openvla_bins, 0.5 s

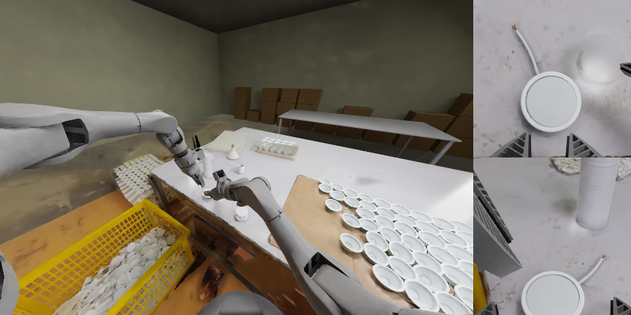R -135 182 749, -46 20 86, 82 -29 50, 87. L -204 152 753, 17 71 68, 80 30 -51, 28. Base. Camera 646, 0 -87 -50

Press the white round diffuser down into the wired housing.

done
